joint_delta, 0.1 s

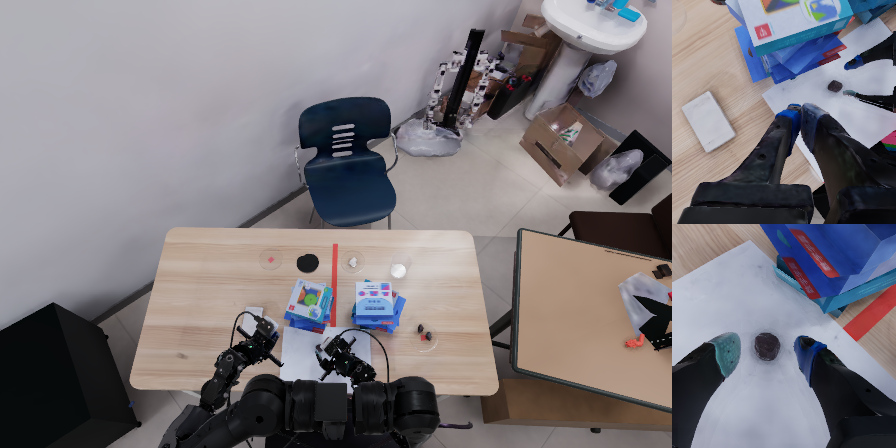R joints -8 8 -33 72 -8 12 -1, 217 54 46, 53 64 -55, 77 -64 0, 40. L joints 49 -56 -21 127 -49 -17 32, 211 181 209, 56 -43 -71, -60 -80 1, 0. Camera -87 3 1370, 50 1 -86, 1 -100 0

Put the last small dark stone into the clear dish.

R547464489377486483564510
